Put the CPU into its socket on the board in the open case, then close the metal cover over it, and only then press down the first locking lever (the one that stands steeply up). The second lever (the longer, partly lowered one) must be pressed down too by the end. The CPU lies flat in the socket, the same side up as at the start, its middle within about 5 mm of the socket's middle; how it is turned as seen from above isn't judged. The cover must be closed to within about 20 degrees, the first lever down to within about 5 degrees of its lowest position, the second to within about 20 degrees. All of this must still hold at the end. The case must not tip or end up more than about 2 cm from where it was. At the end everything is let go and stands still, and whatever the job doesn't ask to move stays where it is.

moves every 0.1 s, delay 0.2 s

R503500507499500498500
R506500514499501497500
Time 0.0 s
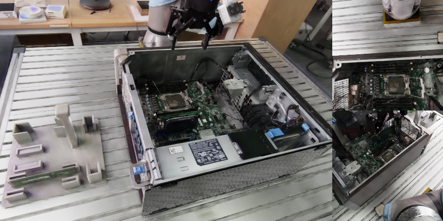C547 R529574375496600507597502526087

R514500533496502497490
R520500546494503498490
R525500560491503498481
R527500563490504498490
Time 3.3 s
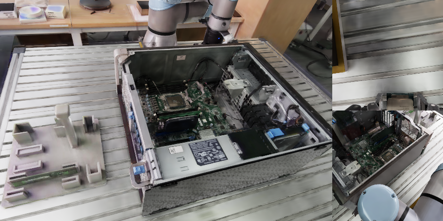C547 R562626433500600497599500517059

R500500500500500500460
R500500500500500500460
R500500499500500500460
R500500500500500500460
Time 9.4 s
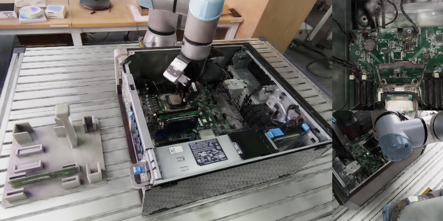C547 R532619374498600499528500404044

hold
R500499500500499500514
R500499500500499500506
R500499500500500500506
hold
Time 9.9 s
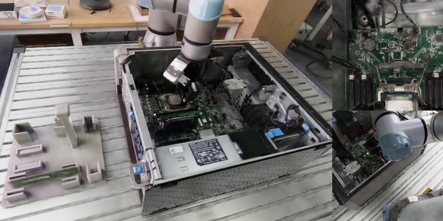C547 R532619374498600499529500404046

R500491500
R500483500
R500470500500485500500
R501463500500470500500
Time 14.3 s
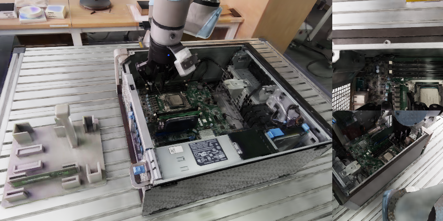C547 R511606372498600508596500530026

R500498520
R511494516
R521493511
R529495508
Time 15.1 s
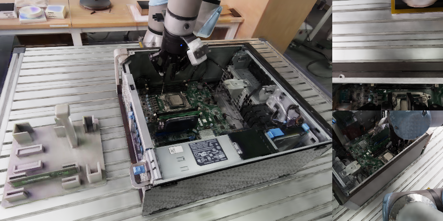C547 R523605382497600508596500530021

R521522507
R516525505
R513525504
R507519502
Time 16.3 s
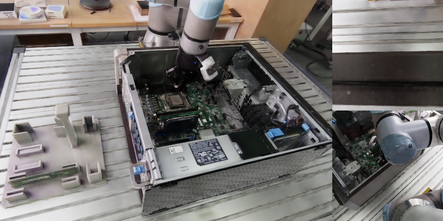C547 R532618385497600509596500530016

R501482500
R500461494499500500509
R499448489498500500509
R498445481497500499527
R498454478497500499519
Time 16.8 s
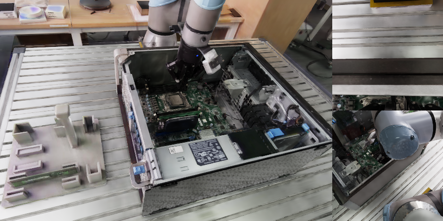C547 R532607383497600508596500530024

R498460475497500499535
R498461475497500499524
R498461475497500499535
R498461475497500499525
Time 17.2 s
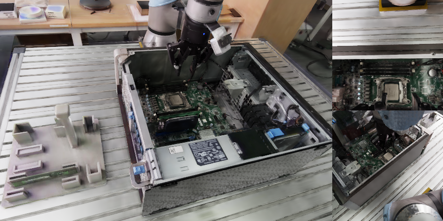C547 R531589374499600504596500530057

R498469479497500499526
R499476483498500499518
R499488491499500500509
R500494496
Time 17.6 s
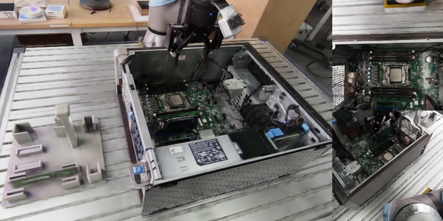C547 R530579367500600500596500530085

hold
hold
hold
hold
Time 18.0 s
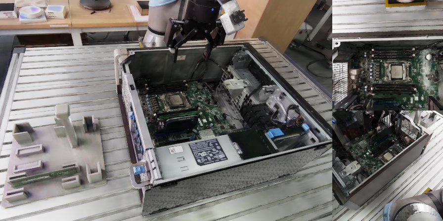C547 R530577366500600500596500530087

hold
hold
hold
hold
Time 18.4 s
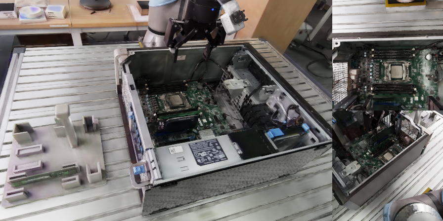C547 R530577366500600500596500530087

hold
hold
hold
hold
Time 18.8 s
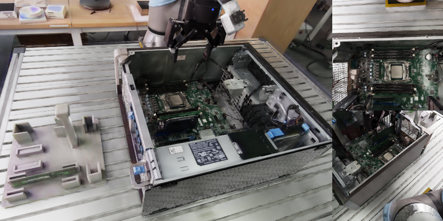C547 R530577366500600500596500530087

hold
hold
hold
hold
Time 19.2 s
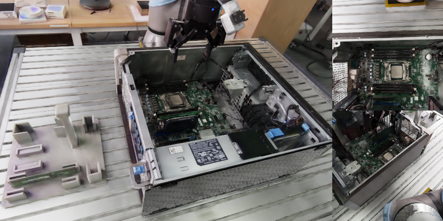C547 R530577366500600500596500530087

done
